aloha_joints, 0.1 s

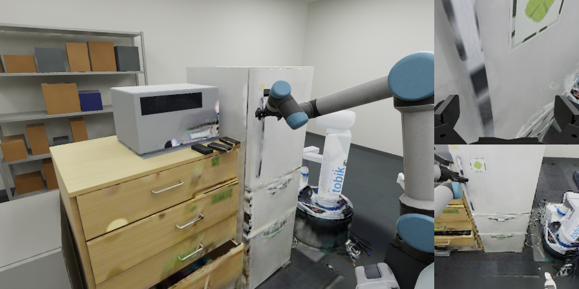R joints -172 -76 99 -158 -125 30, 670 91 196, 65 -48 -58, -59 -80 0, 85. Camera -168 951 455, 79 -52 -32, -55 -84 0
[-2.998, -1.325, 1.736, -2.760, -2.178, 0.526, 1.00]

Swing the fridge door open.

[-3.003, -1.303, 1.711, -2.737, -2.207, 0.560, 1.00]
